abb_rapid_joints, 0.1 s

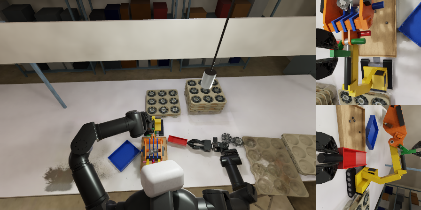R joints -13 -47 14 -73 -32 -16 71, 475 -258 134, 33 90 -28, 94 -31 12, 18. L joints -126 28 -110 -101 -114 -53 36, 509 25 313, 23 -27 -94, 97 -4 25, 16. Camera -57 16 1258, 64 -3 -77, -5 -100 0
T_ROB_R: MoveAbsJ [-12.7,-47.0,13.5,-72.6,-31.9,-15.9,71.0], vmax, fine, tool0;
T_ROB_R: g_MoveTo 17.9;
T_ROB_L: MoveAbsJ [-125.6,27.9,-110.5,-100.6,-113.8,-52.6,36.4], vmax, fine, tool0;
T_ROB_L: g_MoveTo 16.0;

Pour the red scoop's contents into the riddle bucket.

T_ROB_R: MoveAbsJ [-3.1,-44.8,8.2,-68.0,-33.8,-21.3,69.1], vmax, fine, tool0;
T_ROB_R: g_MoveTo 0.0;
T_ROB_L: MoveAbsJ [-125.5,27.8,-110.6,-100.4,-114.3,-52.3,36.0], vmax, fine, tool0;
T_ROB_L: g_MoveTo 0.0;
